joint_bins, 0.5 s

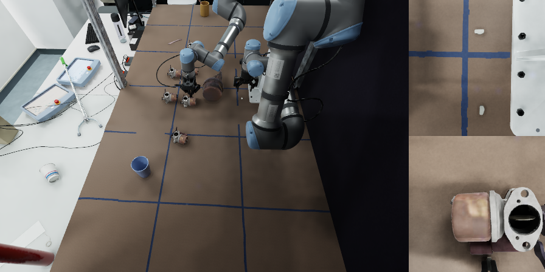R joints 29 -21 48 -76 110 -22, 508 90 19, 0 -1 -100, 100 0 0, 7. L joints -6 -117 -117 -81 -93 3, 169 103 84, 0 0 -100, -100 0 0, 78. Camera 364 1093 1017, 3 -56 -83, -100 -4 -1

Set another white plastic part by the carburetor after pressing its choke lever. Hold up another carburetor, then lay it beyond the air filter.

134 118 169 95 132 125 62 128 128 128 128 128 128 227
